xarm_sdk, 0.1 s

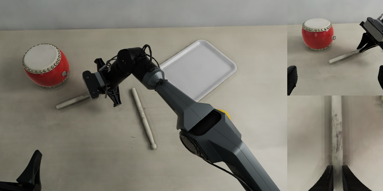R 423 160 23, 4 56 -83, 86 40 32, 13. L 174 287 177, 96 -8 -28, -7 -100 3, 100. Camera 81 7 620, 47 0 -88, 0 -100 0
right.set_servo_cartesian([423.4, 160.5, 22.9, 159.2, -27.6, 125.0])
right.set_gripper_position(108)
left.set_servo_cartesian([173.9, 287.4, 177.1, 174.2, -73.7, 1.4])
left.set_gripper_position(850)

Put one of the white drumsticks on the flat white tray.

right.set_servo_cartesian([423.9, 137.3, 56.9, 164.2, -27.4, 111.8])
right.set_gripper_position(0)
